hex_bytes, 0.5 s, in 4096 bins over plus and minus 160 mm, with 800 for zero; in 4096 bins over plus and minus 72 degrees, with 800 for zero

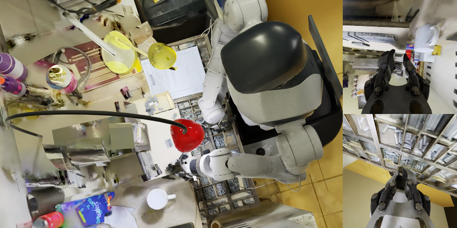R 203 1878 236, 19 96 -21, -44 28 85, 7. L 11 1659 49, -67 74 -4, 20 14 -97, 19. Camera 1805, 0 99 16, 100 0 0

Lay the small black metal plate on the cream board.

800800800800800800F278587AD8958118187F2E1F
